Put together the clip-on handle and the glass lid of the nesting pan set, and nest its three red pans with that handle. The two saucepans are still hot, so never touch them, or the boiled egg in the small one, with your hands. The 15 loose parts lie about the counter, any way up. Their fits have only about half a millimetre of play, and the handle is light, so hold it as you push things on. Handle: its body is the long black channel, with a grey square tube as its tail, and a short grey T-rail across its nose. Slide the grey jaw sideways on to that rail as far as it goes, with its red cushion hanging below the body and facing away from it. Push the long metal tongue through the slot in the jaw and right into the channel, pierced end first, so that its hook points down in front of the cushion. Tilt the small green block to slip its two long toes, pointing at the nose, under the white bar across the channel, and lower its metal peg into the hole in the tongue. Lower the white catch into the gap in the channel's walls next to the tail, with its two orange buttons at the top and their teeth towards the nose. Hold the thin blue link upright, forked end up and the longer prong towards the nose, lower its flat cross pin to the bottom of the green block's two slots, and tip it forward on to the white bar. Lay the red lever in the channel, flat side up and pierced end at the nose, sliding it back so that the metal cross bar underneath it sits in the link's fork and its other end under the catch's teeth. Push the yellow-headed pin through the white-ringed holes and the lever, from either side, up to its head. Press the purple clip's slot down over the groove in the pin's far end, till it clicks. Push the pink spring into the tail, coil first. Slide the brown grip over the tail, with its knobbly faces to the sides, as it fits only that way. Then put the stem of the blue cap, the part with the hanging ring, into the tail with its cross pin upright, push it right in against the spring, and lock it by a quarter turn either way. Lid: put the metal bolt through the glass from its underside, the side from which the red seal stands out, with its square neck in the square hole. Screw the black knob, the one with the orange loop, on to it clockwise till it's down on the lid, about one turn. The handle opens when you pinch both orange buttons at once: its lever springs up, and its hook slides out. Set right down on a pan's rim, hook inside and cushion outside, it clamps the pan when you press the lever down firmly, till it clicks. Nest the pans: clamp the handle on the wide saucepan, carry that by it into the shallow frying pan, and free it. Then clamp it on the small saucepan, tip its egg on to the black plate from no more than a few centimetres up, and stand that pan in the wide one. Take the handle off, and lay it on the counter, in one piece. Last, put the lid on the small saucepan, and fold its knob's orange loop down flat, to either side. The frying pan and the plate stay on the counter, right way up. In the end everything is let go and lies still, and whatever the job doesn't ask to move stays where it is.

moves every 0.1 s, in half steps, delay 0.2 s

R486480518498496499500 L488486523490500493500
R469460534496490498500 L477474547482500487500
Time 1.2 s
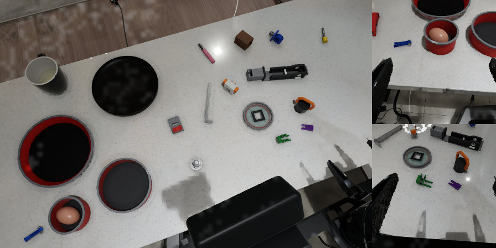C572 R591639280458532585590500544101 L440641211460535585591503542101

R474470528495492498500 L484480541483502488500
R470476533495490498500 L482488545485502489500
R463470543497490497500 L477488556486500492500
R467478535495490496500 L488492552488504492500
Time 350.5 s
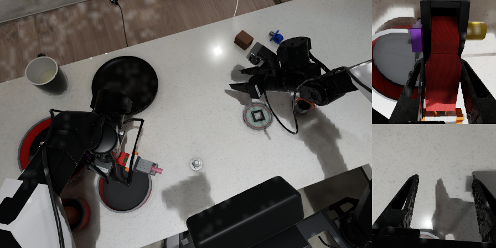C572 R538663341433565537558514580056 L454658280480598505528501596034

R539510570504508491500
R539510570504508491500
R539510570502508490500
R537510569503508488500
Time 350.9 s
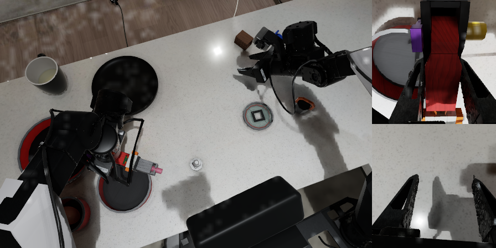C572 R545664354439567542563508577056 L454658280480598505528501596034

R524508544503506493500
R521508540502504495500
R524508544502504495500
R526506549502506495500
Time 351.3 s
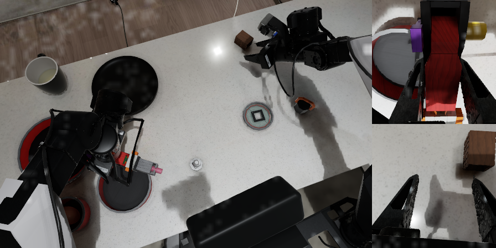C572 R550666363444570545566504575056 L454658280480598505528501596034

R522508538501506494500
R517508532502504495500
R511506520
R501510512
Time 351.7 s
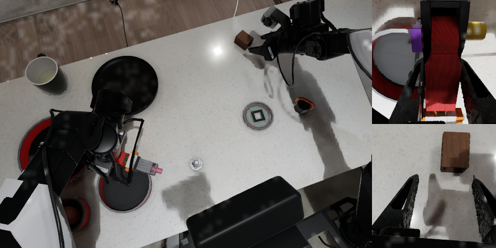C572 R554666371448571548568501573056 L454658280480598505528501596034

R494512508
R491514509
R490514508
R489514506
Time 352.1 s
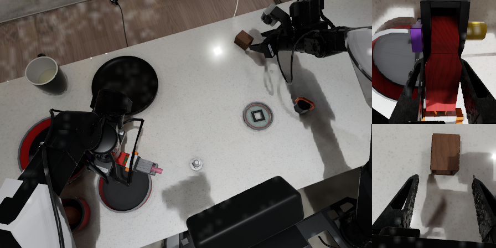C572 R555668374449571549569500572056 L454658280480598505528501596034

R485512504
R488510503
R491506500
R495504498
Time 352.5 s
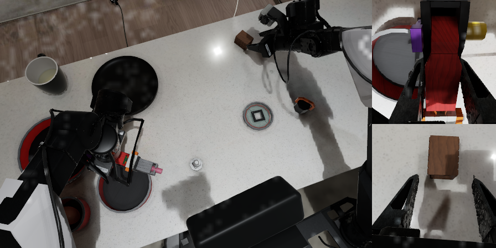C572 R553670375449571549569500573056 L454658280480598505528501596034

R495502498
R495502498
R495500498
hold
hold
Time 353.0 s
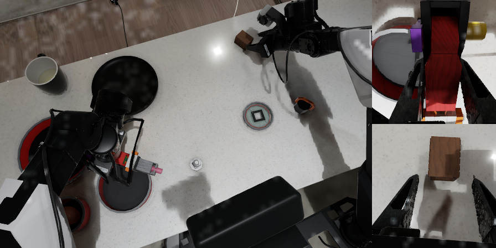C572 R553670375449571549569500573056 L454658280480598505528501596034

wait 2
R491512509497500501500
R481526518
R481532518
R483530512
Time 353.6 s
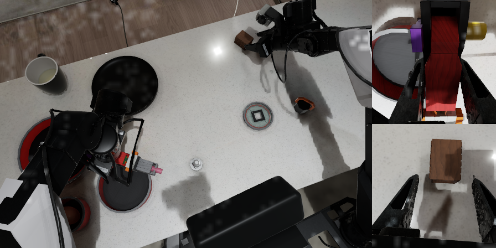C572 R551671377449571549569500573056 L454658280480598505528501596034

R489522510
R488516512
R493512506
R497506503
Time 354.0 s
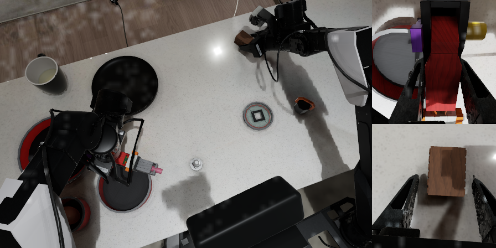C572 R549676379449571548569501573056 L454658280480598505528501596034

R500502500500498500460
R500500500500498500460
R500500500500500500460
R502500501500500500465
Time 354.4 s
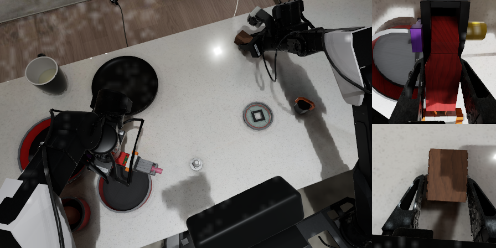C572 R548677379449571548569501573036 L454658280480598505528501596034

R500500500500498500465
R500500500500500500465
hold
hold
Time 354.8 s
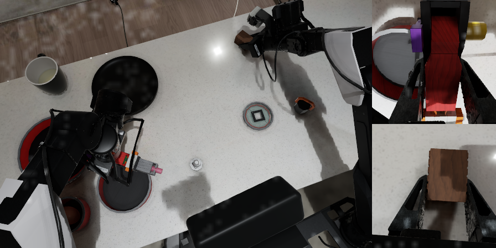C572 R548677379449571548569501573036 L454658280480598505528501596034

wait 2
R504484502
R505468502
R504460502
R501452507504500500490
R502466505
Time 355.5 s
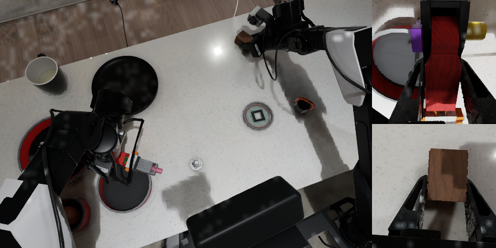C572 R548674379449572546569502573036 L454658280480598505528501596034

R503482503
R504494502
R504498502
R504498502
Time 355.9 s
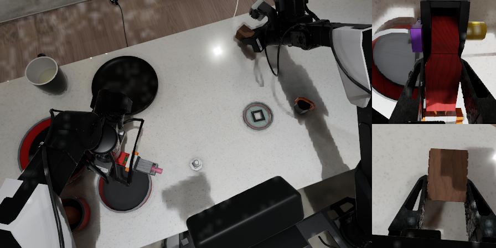C572 R548670379449571547569501573036 L454658280480598505528501596034

R504498502
R504498502
hold
hold
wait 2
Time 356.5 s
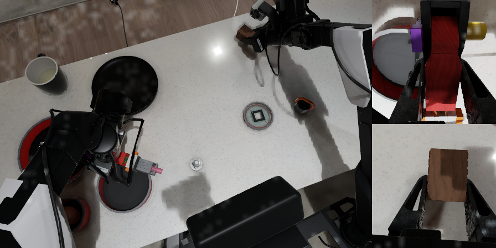C572 R548670379449571548569501573036 L454658280480598505528501596034

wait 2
R498498471499496502490
R497498439497494501490
R496496421496492500490
R490492419498492499490
R487490417500492500490
R489492423498492499490
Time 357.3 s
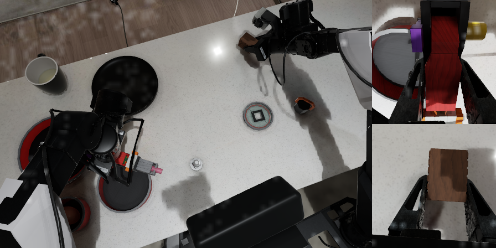C572 R549669368448572545566501575036 L454658280480598505528501596034

R488492424498492499490
R486492424498492499490
R483492425497492501490
R483492425497492501490
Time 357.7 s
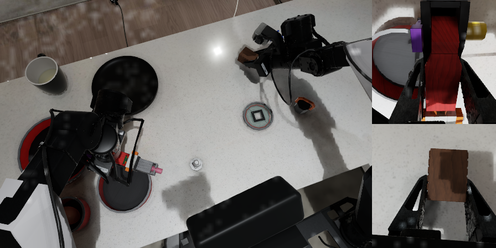C572 R547668354446573542563502578036 L454658280480598505528501596034

R482492424500492500490
R481492426498492499490
R477490424497492501490
R475490425499492502490
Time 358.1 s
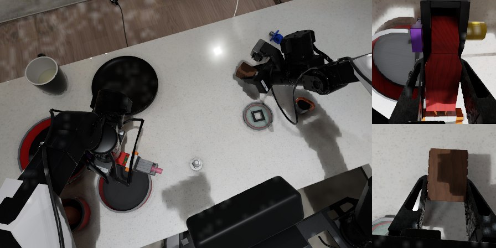C572 R545667340444574538558502581036 L454658280480598505528501596034

R474492427499492502490
R472492426498492499490
R471492423498492499490
R469490427499490502490
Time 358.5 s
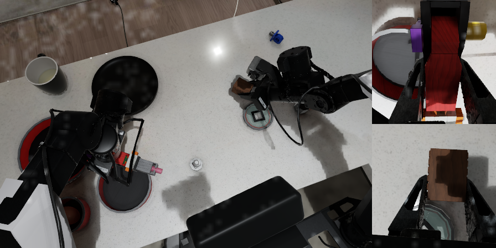C572 R540665326443574535554502584036 L454658280480598505528501596034

R469492427499490502490
R467492426499492502490
R467492428499492502490
R467492428499490502490
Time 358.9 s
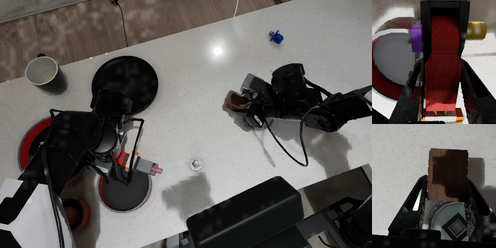C572 R535664313441574532550502586036 L454658280480598505528501596034

R466492425499490502490
R467492428499490502490
R464494429499490502490
R460494427499490502490
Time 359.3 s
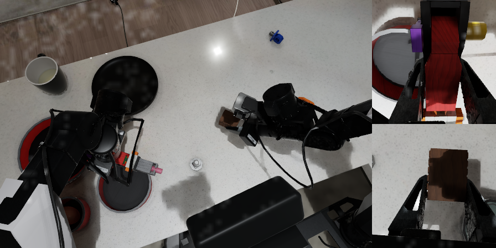C572 R529662301439574530546502589036 L454658280480598505528501596034

R461494430499488502490
R456494432499488502490
R453494433501490503490
R453494435499490502490
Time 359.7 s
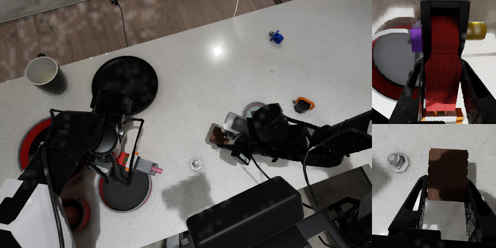C572 R523661290438573527541502591036 L454658280480598505528501596034

R447492437501490503490
R444492440501490503490
R446496439499490502490
R449496448499490502490
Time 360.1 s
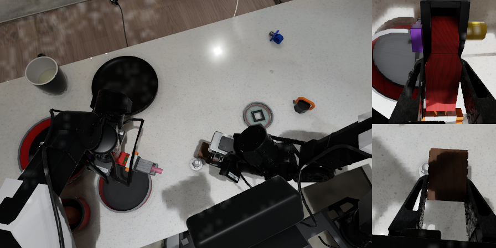C572 R514659279435572525536501593036 L454658280480598505528501596034

R453496457499492502490
R461498465500494500490
R467500470500496500490
R474500475499496502490
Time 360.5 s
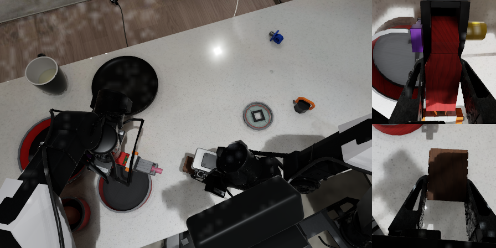C572 R505658272433571522532501595036 L454658280480598505528501596034

R480500480
R482500486
R481500489500498500490
R482502492
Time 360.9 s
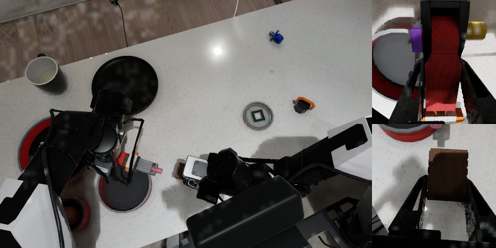C572 R501658269432571521530501595036 L454658280480598505528501596034

R484502493
R484500493500498500490
R486500492
R492502494
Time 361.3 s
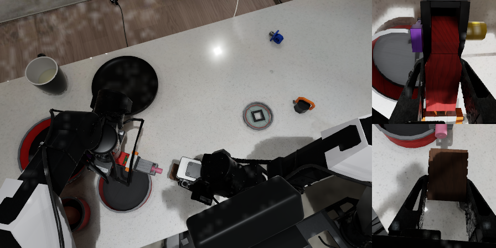C572 R498657269432571520530501596036 L454658280480598505528501596034

R496502494
R498502495
R498500495
R500502496
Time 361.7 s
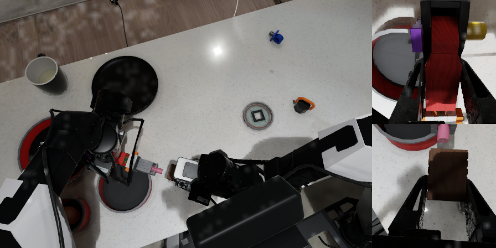C572 R497658268432571520529501596036 L454658280480598505528501596034

R500502496
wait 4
R493498501500500496490
R488496501497500492490
R481492503497500492490
R480492504496502489490
R486496502498502495490
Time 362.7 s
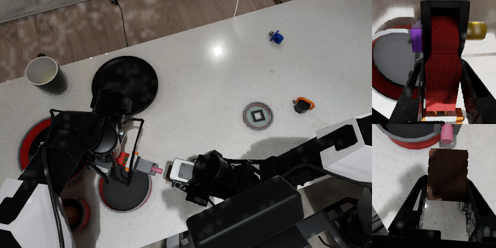C572 R496657268436574519528500596036 L454658280480598505528501596034

R486496502498500495490
R488496503497500492490
R487494505
R487494505498500495490
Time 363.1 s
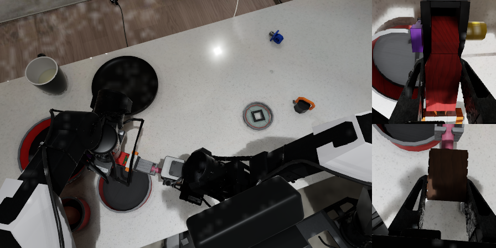C572 R494657269440578518529500596036 L454658280480598505528501596034

R487496505497500492490
R487496505496502494490
R491498505
hold
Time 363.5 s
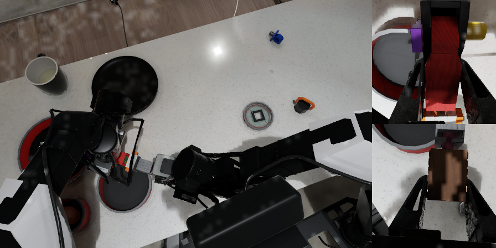C572 R491656269444581517529500596036 L454658280480598505528501596034

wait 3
R501502503
R501506503
R498506504502500501490
R493502506
R494502504
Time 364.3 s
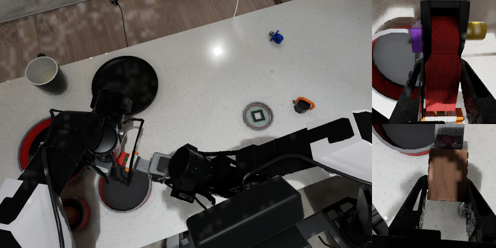C572 R491656270444581517529500596036 L454658280480598505528501596034

R494502504
R497504503
R499506502
R501506503501500503490
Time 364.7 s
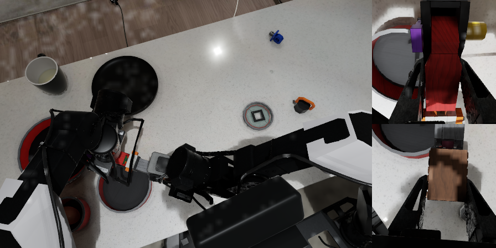C572 R490657270444581517529500596036 L454658280480598505528501596034

R500502504502500505490
R501504503503498508490
R501504503503498508490
R501504503502500510490
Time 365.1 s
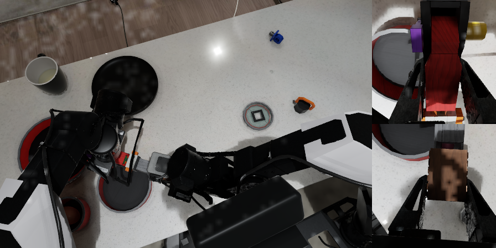C572 R489657270441579518529500596036 L454658280480598505528501596034

R501504503504500511490
R504504502504500511490
R504504502504500511490
R502504501505498509490
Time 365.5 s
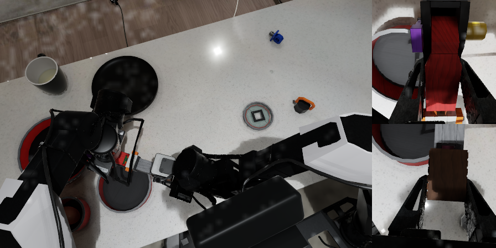C572 R489658270435574520530501596036 L454658280480598505528501596034

R502506501503498508490
R500504500502502505490
R498500499501504503490
R497498501496502500490
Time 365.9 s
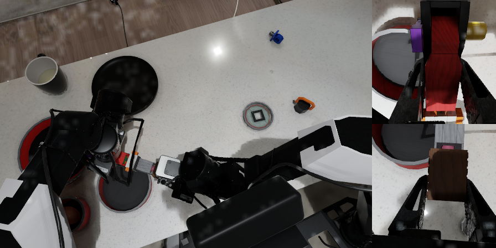C572 R488658270431570521529501596036 L454658280480598505528501596034

R498496505491500500490
R499500502498496499490
R500504500507494499490
R500502500512494499490
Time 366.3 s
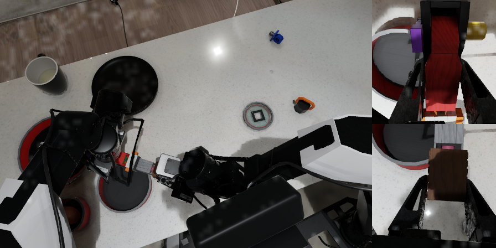C572 R488658270431570519529503596036 L453658280480598505528502596034

R498500499513498501490
R497498503503502503490
R495498502495504502490
R490498502
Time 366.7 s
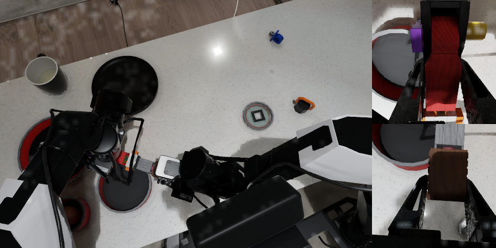C572 R488658271431569521529499596036 L453658281480598505528501596034

R487498501500504500490
R486498502498502499490
R488498508496500498490
R488500508498496499490
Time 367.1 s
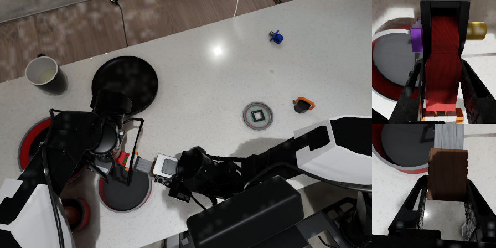C572 R486658271431570521530501595036 L453658281479598505528501596034

R487500509504494500490
R485500509506496501490
R485500509506500505490
R484500506502502505490
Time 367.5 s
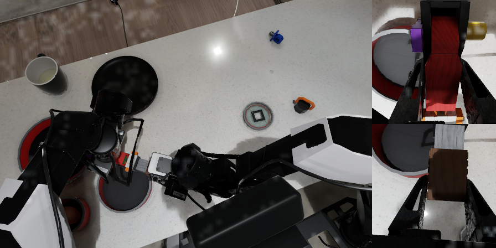C572 R484658271432570519528501596036 L453658281479598505528501596034

R482500505500504504490 L505500498
R481498507497504501490 L507500499
R500500500500500500490 L511498500
R500500500500500500490 L513498499
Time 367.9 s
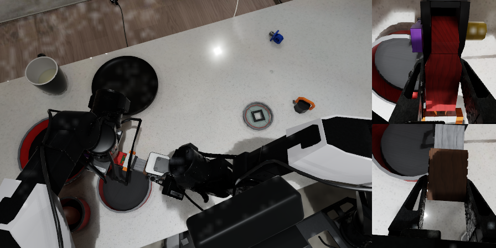C572 R482659272431570520529501596036 L451658281477597505528502596034

L514498498
L504498500
hold
L496500500
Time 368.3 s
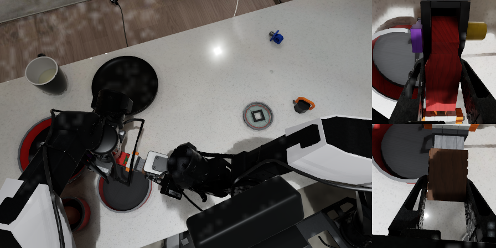C572 R482658272431569520529501596036 L454658280480598505529501596034

R502500501
R501498503
R496498500500502500490
R491498500
R488498501497502501490
R489498506494500499490
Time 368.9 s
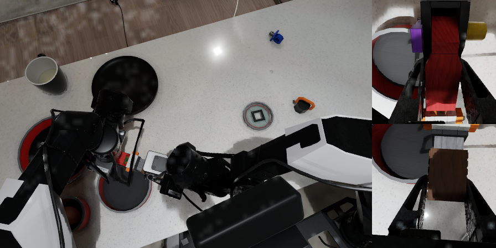C572 R481658272431570520529501596036 L454658280480598505529501596034

R490498507498498499490
R490498508504498500490
R490500507508498501490
R490502502507498503490
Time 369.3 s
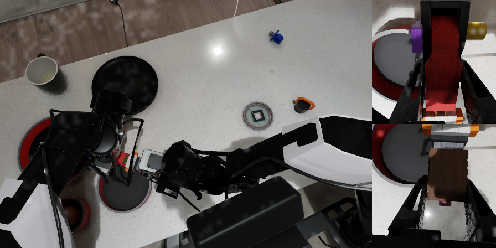C572 R480658272432570519529502596036 L453658280479598504528502596034

R489500504501502503490
R487498505497504503490 L504500500
R491498505 L504500500
R497500503
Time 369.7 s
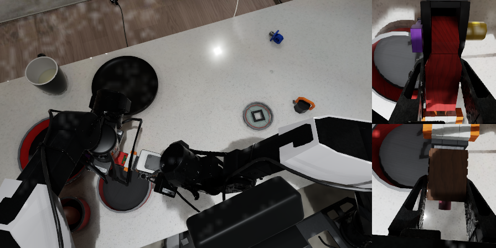C572 R478658273431569520529501596036 L453658280479598505528501596034

R498500504
R498500504
R498500504
R498500504
R498500504
R498500504
R498500504
R504502502500500500514
R506504501501498498512
R506502501500498500510
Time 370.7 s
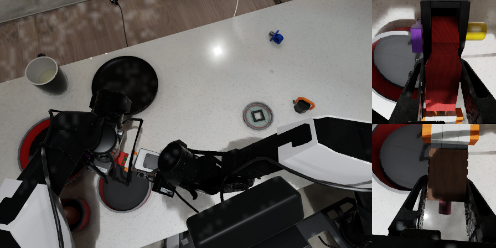C572 R478658273431570520529501596037 L453658281479598505528501596034

R503500497 L493500501
R513490491 L493500501
R519480487 L493500501
R517482488 L496500500
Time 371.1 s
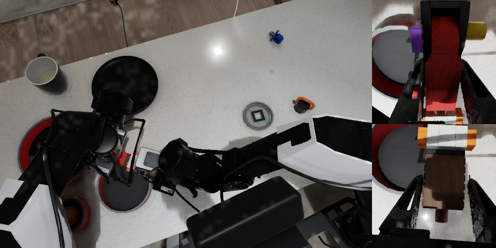C572 R478659274431570520529501596047 L454658280481598505529501596034

R507486490
R504494491
R504498491
R504498491
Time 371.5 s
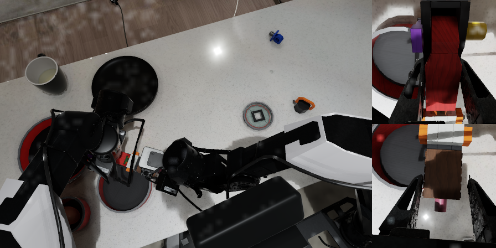C572 R480657274430569520529502596047 L454658280480598505529501596034

R504498491
R502498495
hold
hold
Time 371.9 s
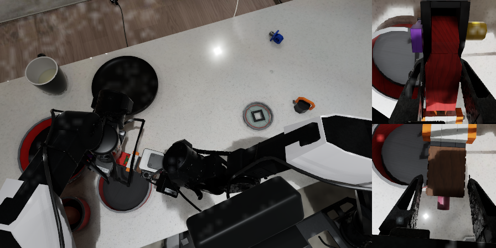C572 R480657273431569520529501596047 L454658280480598505529501596034

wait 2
R518482495
R536462488501502498500
R546456510500504500485
R547458537499504502486
R545470551498506499491
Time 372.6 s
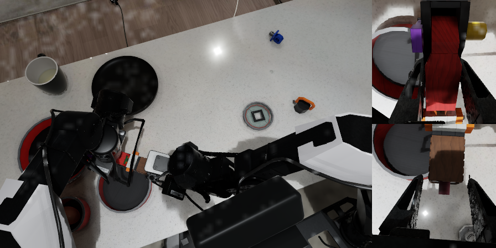C572 R485652271432570520529501596041 L454657280480598505529501596034

R548476559499508497500
R549478557498508499500
R551480558498508499500
R550482560498508499500
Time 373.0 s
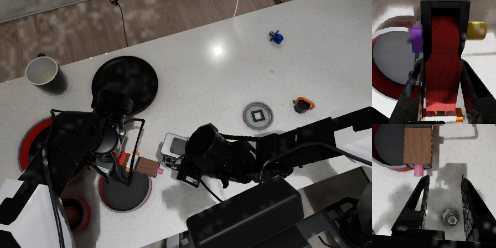C572 R494647281433571522533502594032 L454657280480598505529501596034

R552484561498508499500
R552486561500508500500
R552488561500508500500
R554490561498508499500
